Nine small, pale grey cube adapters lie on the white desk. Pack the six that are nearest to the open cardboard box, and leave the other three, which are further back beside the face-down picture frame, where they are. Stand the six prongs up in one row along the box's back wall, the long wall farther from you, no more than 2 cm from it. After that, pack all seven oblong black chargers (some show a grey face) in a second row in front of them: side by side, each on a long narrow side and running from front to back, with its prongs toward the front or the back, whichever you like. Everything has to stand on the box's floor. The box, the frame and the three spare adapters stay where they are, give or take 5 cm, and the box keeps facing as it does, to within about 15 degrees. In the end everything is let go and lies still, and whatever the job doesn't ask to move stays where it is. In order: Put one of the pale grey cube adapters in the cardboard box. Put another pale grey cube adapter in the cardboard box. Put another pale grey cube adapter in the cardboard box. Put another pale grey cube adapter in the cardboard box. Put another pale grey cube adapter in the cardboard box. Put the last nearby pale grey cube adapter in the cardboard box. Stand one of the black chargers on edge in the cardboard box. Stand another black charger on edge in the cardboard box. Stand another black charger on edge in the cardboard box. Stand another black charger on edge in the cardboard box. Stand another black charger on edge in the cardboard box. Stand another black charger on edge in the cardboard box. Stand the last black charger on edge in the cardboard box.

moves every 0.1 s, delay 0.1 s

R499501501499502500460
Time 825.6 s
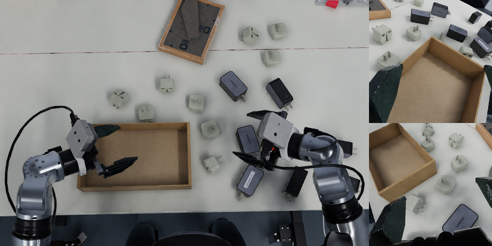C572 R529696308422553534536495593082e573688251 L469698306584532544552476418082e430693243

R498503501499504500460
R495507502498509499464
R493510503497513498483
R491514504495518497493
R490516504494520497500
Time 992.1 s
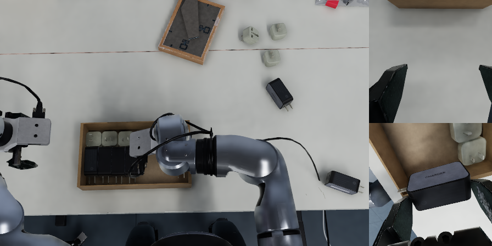C572 R496708300512599498499502600066e529661285 L423703304527596504502504400072e428656261

R496500500e499495500
R496499497
R496499498
R496498499
R496497498
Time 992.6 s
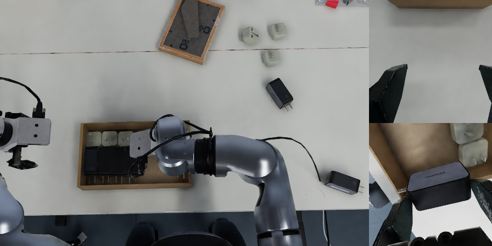C572 R496709300512599499500502600066e528660285 L423703304527596504502504400072e428656261

R496497499
R497498499
R498499500
hold
hold
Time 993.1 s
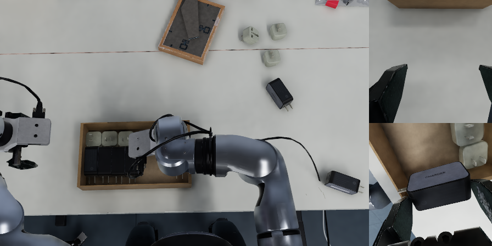C572 R495708300511599498499502600066e528660285 L423703304527596504502504400072e428656261

hold
R499506500499500500490
R499513501498499500490
R500518501
R502518502
R502515502
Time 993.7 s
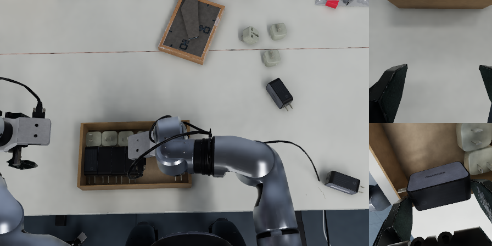C572 R495712299510599496498504600066e528663285 L423703304527596504502504400072e428656261

R502513503
R501510502
R502509502
R502509502
R502510502
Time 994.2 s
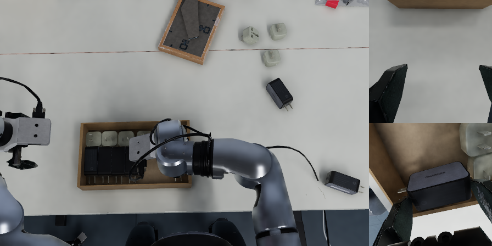C572 R494717300510599496498504600066e528666285 L423703304527596504502504400072e428656261

R502510501
R502507501
R502504501
R501502501
R502502501
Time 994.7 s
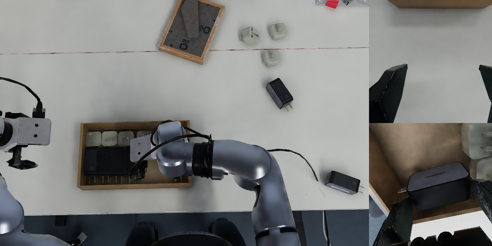C572 R495719300510599496498504600066e528668284 L423703304527596504502504400072e428656261

R502502501
R502502501
hold
hold
hold
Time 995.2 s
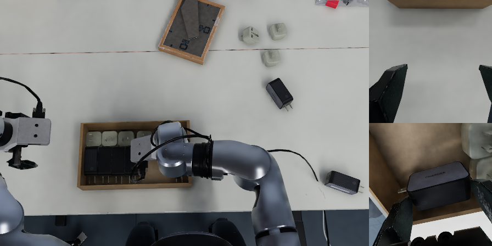C572 R495719300511599497498504600066e528668284 L423703304527596504502504400072e428656261

hold
R500499500500500500514
R500497500500500500507
R500491500
R500486500
R503476500500497500500
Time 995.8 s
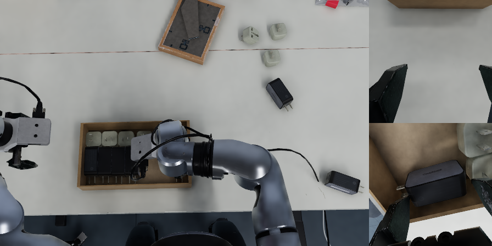C572 R495718301511599498498502600072e528667284 L423703304527596504502504400072e428656261

R506470500500494499500
R513475504503487498500
R519485505504482496500
R523494508505479495500
R522497510507477495500
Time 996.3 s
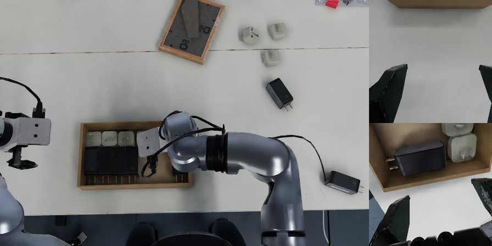C572 R501708304513599505484497599072e534659285 L423703304527596504502504400072e428656261

R521499511507477495500
R521499512508477495500
R521499512508477495500
R521499513508477495500
R521499513508477495500
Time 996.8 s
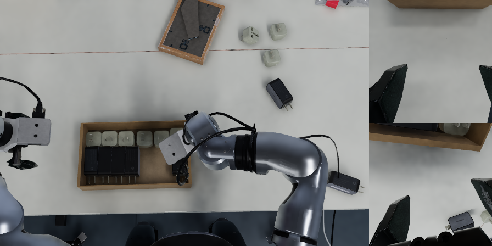C572 R512708309516596521454489588072e546656284 L423703304527596504502504400072e428656261

R520499513508477495500
R520498513509477495500
R520498513508476495500
R520499513508477495500
R520500512508477495500
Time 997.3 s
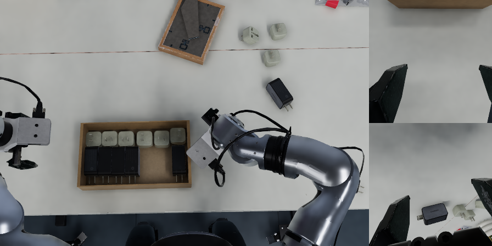C572 R523708315513592537428483567072e557653279 L423703304527596504502504400072e428656261

R521499513508477495500
R521499513508477495500
R522499514508478495500
R522499513508478495500
R523499514507478495500
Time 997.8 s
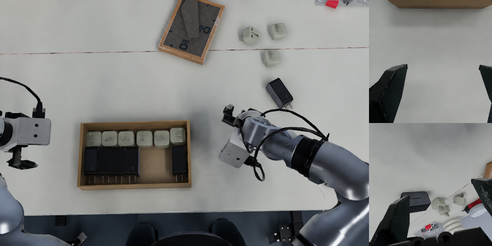C572 R533708321504586552409481538072e565651274 L423703304527596504502504400072e428656261

R522500513507479494500
R523500514507479494500
R524499514508479495500
R525499514508479495500
R525499514508479494500
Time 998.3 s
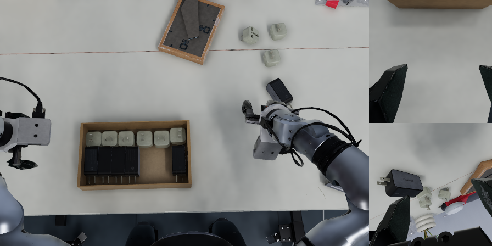C572 R543707327491579561401485505072e569651270 L423703304527596504502504400072e428656261

R525500513508480494500
R527501513508480494500
R527500514508480494500
R527499515508480494500
R524503514508482495500
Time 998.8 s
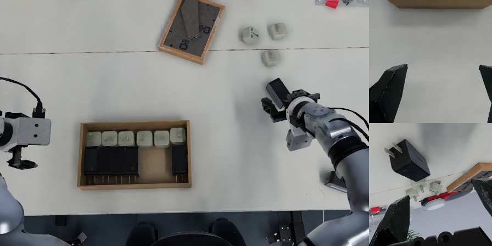C572 R553707333476572564404493472072e570652269 L423703304527596504502504400072e428656261

R521506511507485496500
R517506510506489497500
R512502508505493498500
R508503506503497499500
R505505503
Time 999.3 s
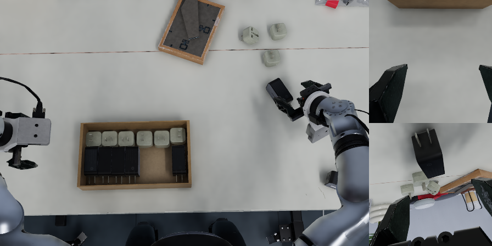C572 R559711337466569564412500453072e568658271 L423703304527596504502504400072e428656261

R504507502501500499500
R504507502
R504507502
R504507502
R504504502
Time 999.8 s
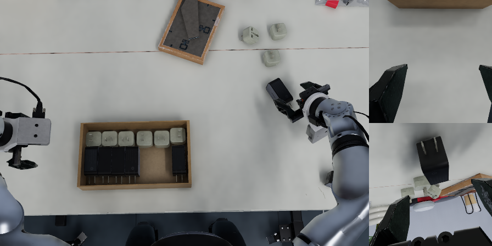C572 R560714337466569564412501452072e568660272 L423703304527596504502504400072e428656261

R503501502
R503499501
R503499501
R503500501
R503500501
R503500501
hold
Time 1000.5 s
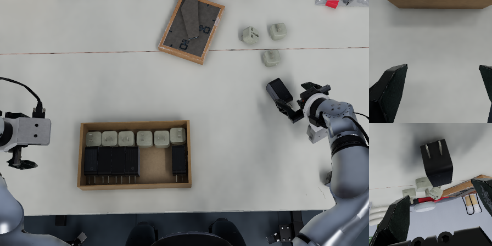C572 R561715337466569564412502452072e567661273 L423703304527596504502504400072e428656261

hold
hold
hold
R497503502500499500474
R494507504500500500474
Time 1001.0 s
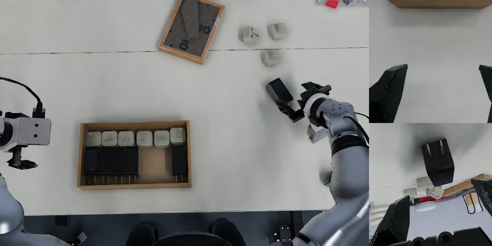C572 R561715337466569565412501453067e567661273 L423703304527596504502504400072e428656261

R493510506500500500485
R494510507
R496508508
R497505507
R498502506
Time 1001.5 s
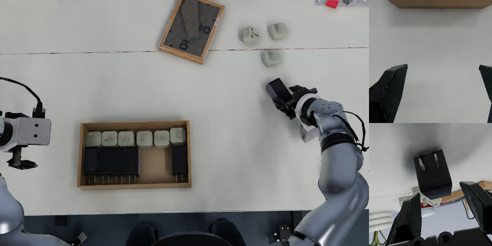C572 R557720339466569564412501452047e564665275 L423703304527596504502504400072e428656261

R499502505
R499503506
R499504506
R499502506
R501500504
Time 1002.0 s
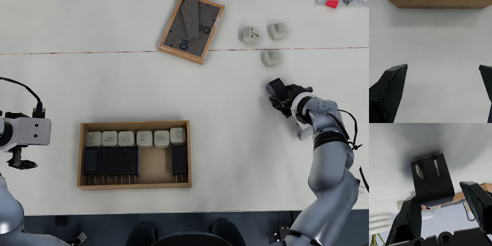C572 R556722341466569564412501452047e561669277 L423703304527596504502504400072e428656261

R501499503
R501499501
hold
hold
R501498501
